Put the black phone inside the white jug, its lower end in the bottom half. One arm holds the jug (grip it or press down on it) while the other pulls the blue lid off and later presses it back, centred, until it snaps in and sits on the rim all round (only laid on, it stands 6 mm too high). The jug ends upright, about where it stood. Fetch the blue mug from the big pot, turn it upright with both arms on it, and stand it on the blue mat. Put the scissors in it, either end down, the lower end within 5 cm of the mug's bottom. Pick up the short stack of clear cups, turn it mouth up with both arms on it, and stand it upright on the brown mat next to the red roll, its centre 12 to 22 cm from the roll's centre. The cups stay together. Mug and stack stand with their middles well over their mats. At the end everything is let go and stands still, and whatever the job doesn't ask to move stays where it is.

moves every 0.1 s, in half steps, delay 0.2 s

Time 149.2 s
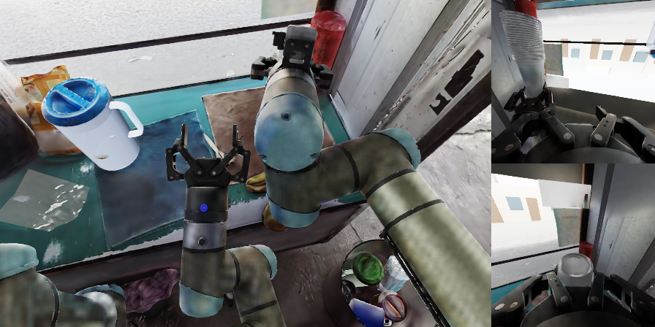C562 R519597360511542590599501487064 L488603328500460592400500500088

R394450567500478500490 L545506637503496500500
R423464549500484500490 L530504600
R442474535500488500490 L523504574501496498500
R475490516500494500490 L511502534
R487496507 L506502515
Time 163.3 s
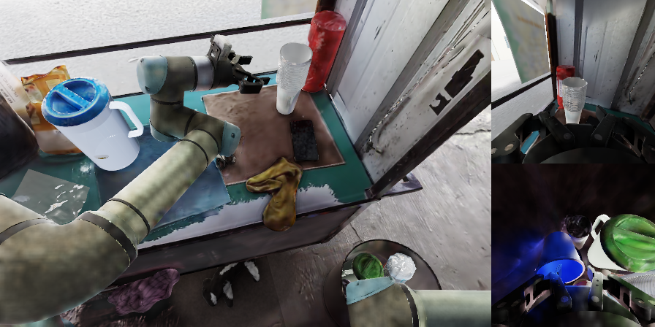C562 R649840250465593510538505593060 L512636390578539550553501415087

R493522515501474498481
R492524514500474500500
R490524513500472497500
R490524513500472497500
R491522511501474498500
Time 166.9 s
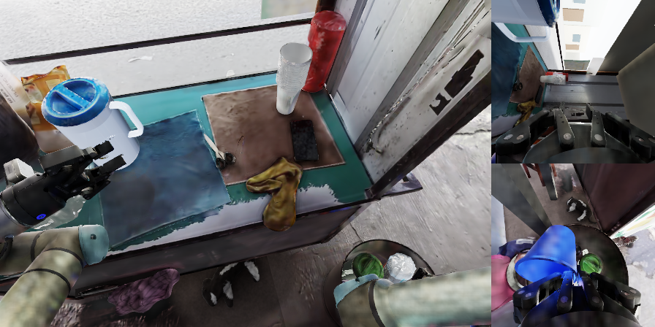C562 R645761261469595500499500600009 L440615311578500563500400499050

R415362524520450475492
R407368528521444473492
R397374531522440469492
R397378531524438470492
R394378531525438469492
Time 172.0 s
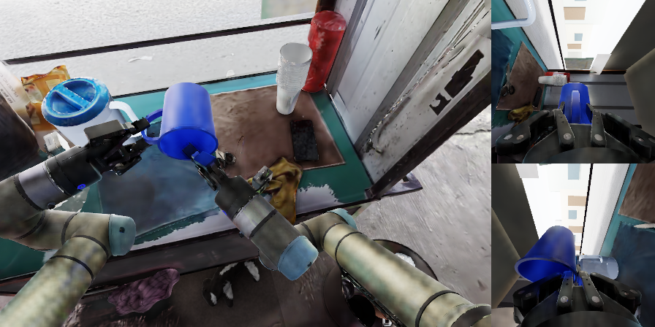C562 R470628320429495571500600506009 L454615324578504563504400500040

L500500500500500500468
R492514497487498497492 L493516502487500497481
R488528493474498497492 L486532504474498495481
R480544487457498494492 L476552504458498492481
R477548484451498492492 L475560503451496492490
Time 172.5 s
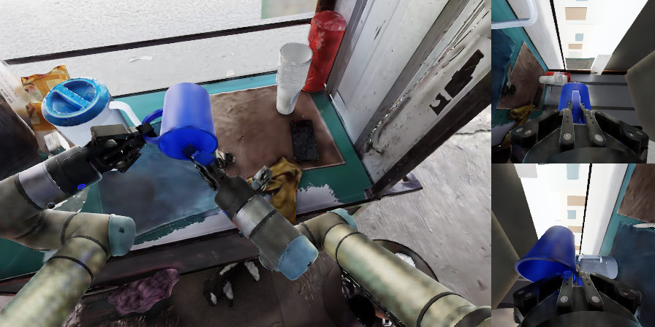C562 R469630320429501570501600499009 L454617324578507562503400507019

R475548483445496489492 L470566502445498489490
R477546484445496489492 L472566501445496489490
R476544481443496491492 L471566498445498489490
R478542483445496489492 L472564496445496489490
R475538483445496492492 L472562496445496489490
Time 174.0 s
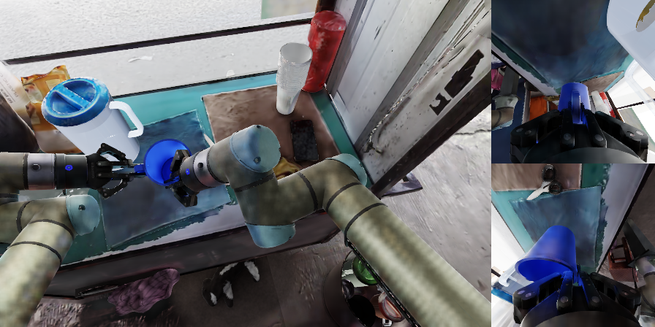C562 R454655310436577506521526406009 L436658321582552526482480596019

R487548500472498496492 L487562494471498495490
R492550501486498499492 L492558497485500496490
R496542502493500499492 L496548499494498498490
R499526502 L497530500
R500512500 L498514499
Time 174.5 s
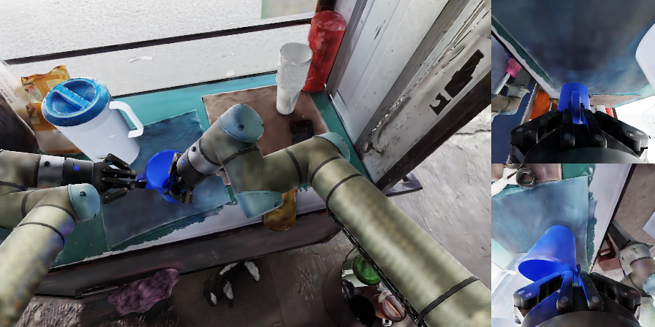C562 R452665310439578490523506403009 L434670320583553516481499598019

L498504499
hold
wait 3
R499500502500500500532 L498502499499500502526
R499500502500500500532 L498502499499500502526
R518476504500500500532 L481490495499500502527
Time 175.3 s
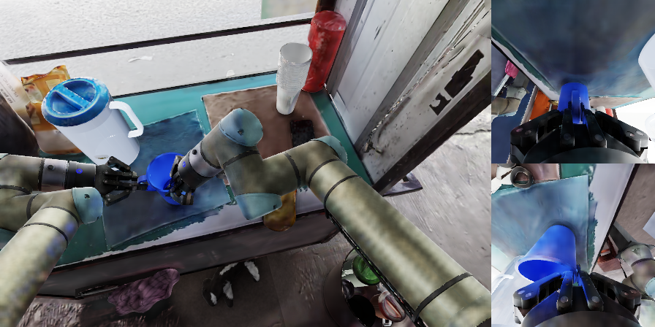C562 R452667310438578490523506403014 L434672319583553517480500598023

R536452506500498500521 L467476494500500500517
R550416511517482495508 L442444477499492502505
R547400514532464492500 L432422464496482505500
R532412515547446486500 L452406447494466511500
R516436515549440483500 L483410441492458514500
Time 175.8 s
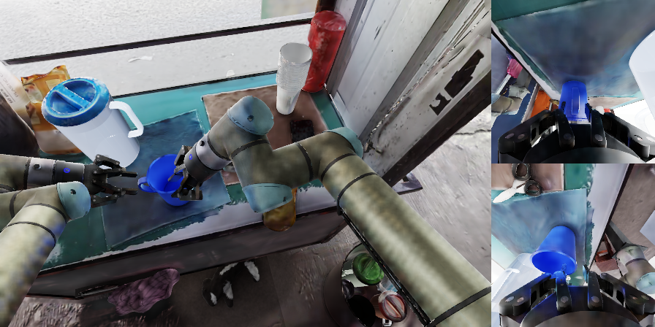C562 R459653311443581491537516408040 L424662315581555522474501596045

R506464518550434481500 L509416433489452517500
R510476523548434482500 L511418435489452517500
R518494532545432482500 L514418434489450517500
R523504539545432479500 L515416433491448518500
R531522548541430477500 L513422439490454515500
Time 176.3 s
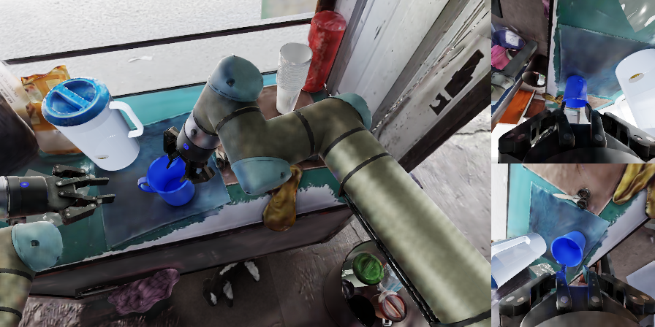C562 R462645315456590498575535443040 L424645302563566541443503582045

R538532553539430477500 L512432446492460514500
R546552562534428476500 L507452462493472509500
R552562569533426475500 L508464471497478508500
R559578580529426472500 L503484487498490503500
R566588585528426471500 L503492492
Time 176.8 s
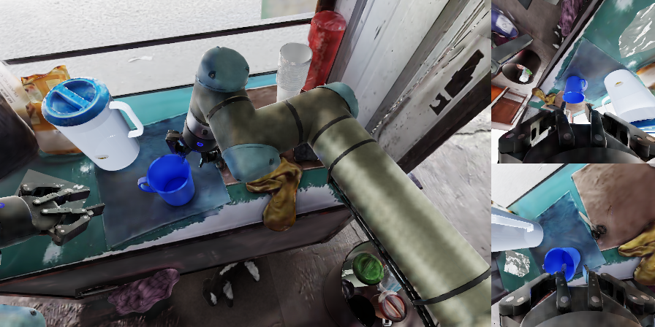C562 R471654327472596505596528503040 L426632291542574552422500562045

R567594583522432472500
R565592579520436475500
R549572561515454481500
R537554544511466486500
R517526521505484494500
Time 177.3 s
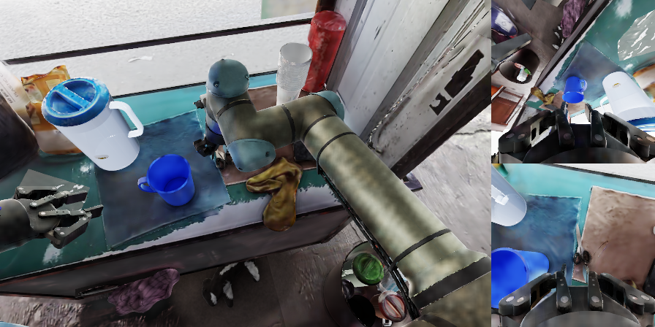C562 R485674346488598513583503556040 L426631290541574553421500561045

R510512510501492496500
hold
hold
hold
hold
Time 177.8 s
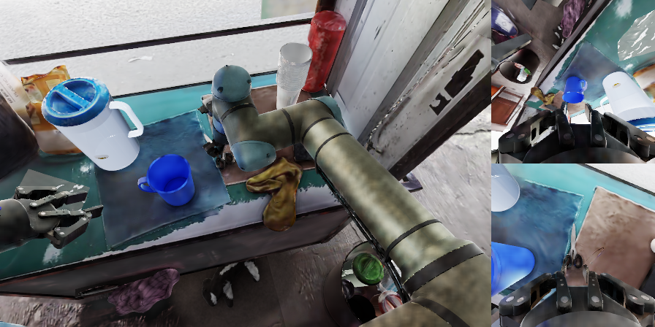C562 R487676348490599514580500560040 L426631290541574553421500561045

R500500500500500500540
R500500500500500500540
R496528502500502500540
R495556503500502500534
R492580507500500500520
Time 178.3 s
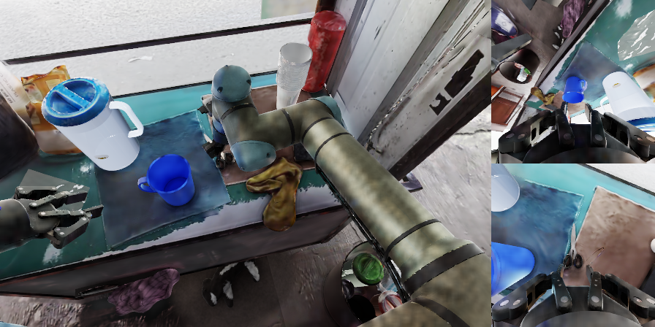C562 R487677348490599514580500560067 L426631290541574553421500561045

R492578507500500500508
R492568507
R493558505
R498534503
R500516500
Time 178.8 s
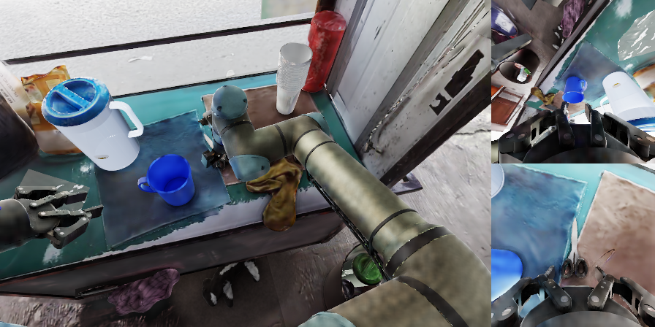C562 R485692349490598514580500560088 L426631290541574553421500561045

hold
hold
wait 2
R500500500500500500460
R500498500500500500460
R500498500500500500460
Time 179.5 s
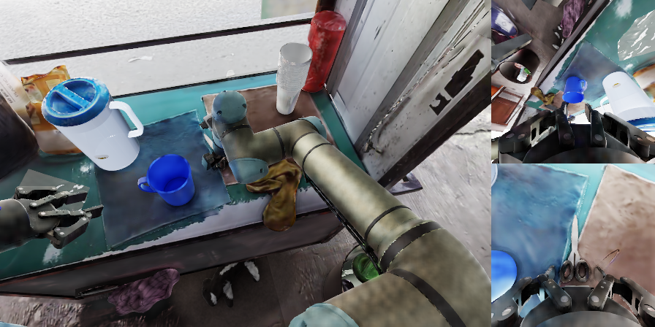C562 R485695349490599514580500560087 L426631290541574553421500561045

R500498500500500500460
R499498502500500500460
R499498502500500500460
R500470500499500502460
R500442497
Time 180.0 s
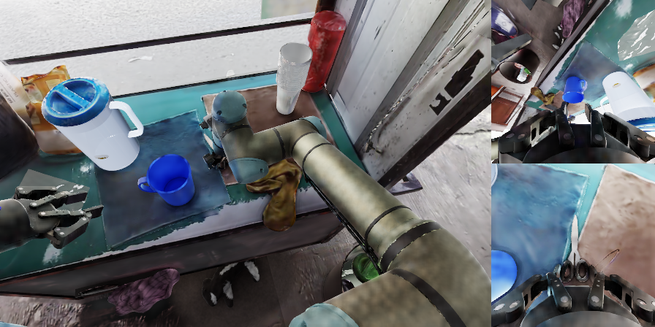C562 R485694349490599514580500560065 L426631290541574553421500561045

R491390485489512507490
R483364474480524512490
R470352454463542522490
R465362442455550525490
R457372435448558528490
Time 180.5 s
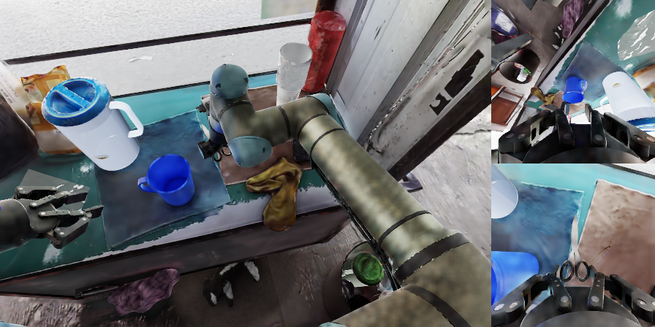C562 R482672345485599504587512549065 L426631290541574553421500561045

R455376437447558525490
R455384441444558522490
R455388444444556519490
R453402450442556515490
R450410453440556514490
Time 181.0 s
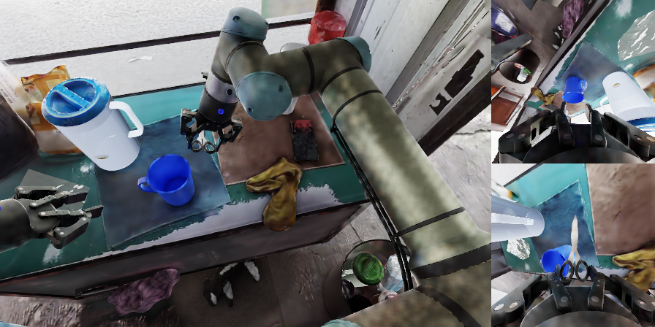C562 R472644331461589476592539496065 L426631290541574553421500561045

R447422461436554510490
R444428464436552510490
R439446475434550506490
R435458479435550505490
R435478492436544503490
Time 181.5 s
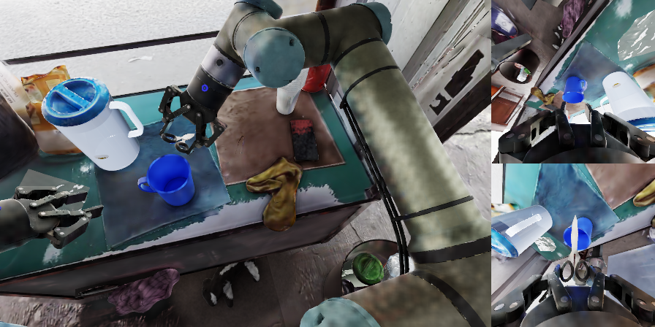C562 R459625321438566457573527437065 L426631290541574553421500561045

R435490495442540503490
R449502500455528503490
R462504500469522501490
R482504504484510500490
R492504501493504499490
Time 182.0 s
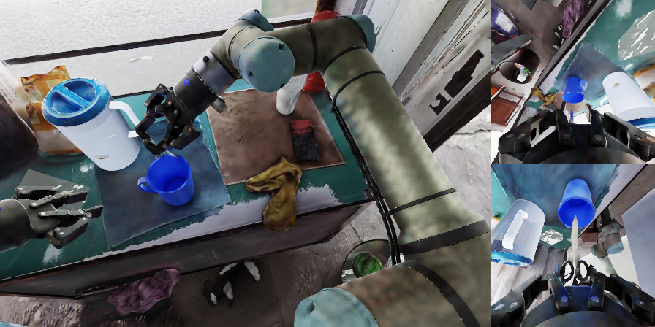C562 R448623320426548453555503417065 L426631290541574553421500561045

hold
hold
hold
hold
hold
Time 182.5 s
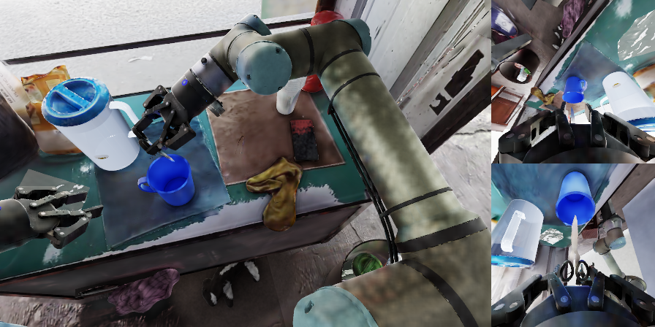C562 R447623320426547453554500416065 L426631290541574553421500561045

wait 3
R500530500
R502562501
R503600500
R503610500
R501616498
R502612501
R502592501
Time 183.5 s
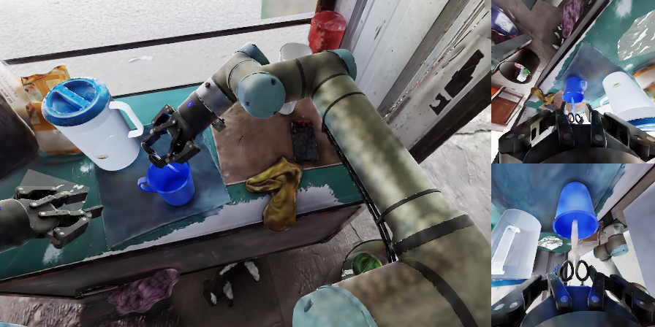C562 R447643320426547453554500416065 L426631290541574553421500561045

R502572501
R502536501
R503518500
hold
hold
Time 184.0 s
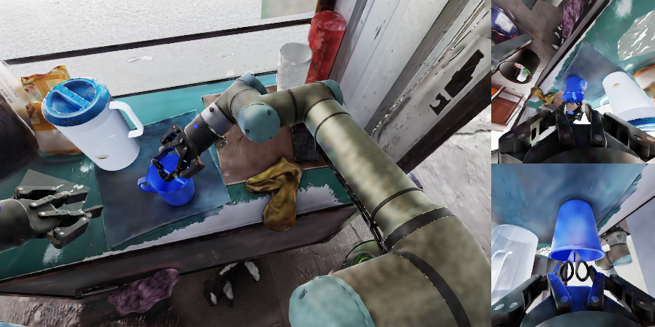C562 R447657320426547453554500416065 L426631290541574553421500561045

hold
hold
R500498500500500500514 L492494519494488501500
R500498500500500500513 L483490538488476499500
R508476506500500500513 L470484568477456497500
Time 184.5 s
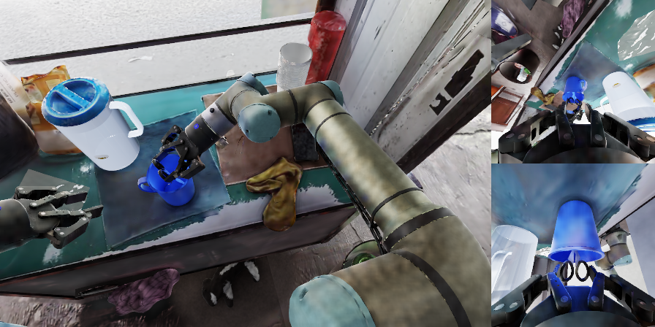C562 R447657320426547453554500416065 L426630291540575553420500560045

R517456511500500500509 L463484583471444495500
R525420533501504498500 L459478597467434494500
R528402548502508497500 L456478601467434494500
R502418588505520491500 L455476602465432493500
R475452615507528485500 L455478602464432494500
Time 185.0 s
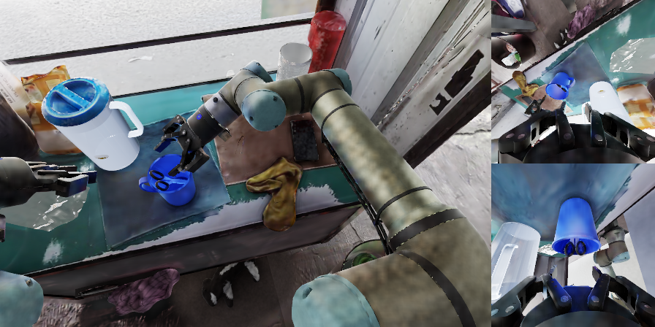C562 R451646325425548454552500415078 L418626309521585549403512520045

R451484637506536482500 L455478602464430494500
R446490636505536481500 L454478601464432494500
R452496620505534484500 L454478601465432493500
R454496607505530484500 L454478601465432493500
R469500575504522488500 L456478598465434496500
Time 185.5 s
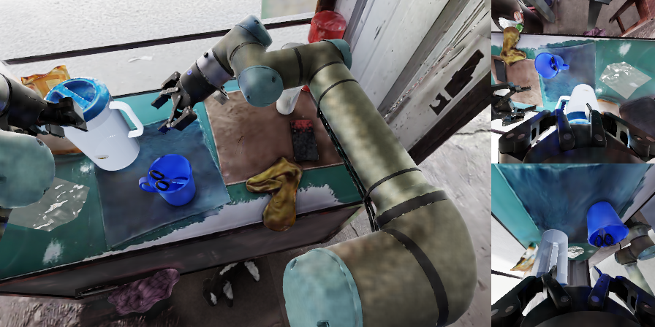C562 R442638355423560478527500404078 L407619334503596528410515459045

R475500557502516491500 L457478596465434496500
R489504527501506496500 L463484583470444496500
R493502512 L467488574475450496500
R497504500 L476492553482464496500
R497504498 L482492542485472496500
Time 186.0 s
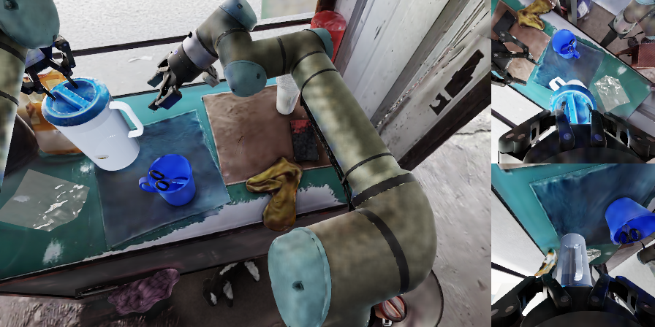C562 R438637364425564486518500402078 L400615352499600506435504424045

R498504499 L488498521491486498500
R498504499 L494502511496494499500
L497504500
hold
hold
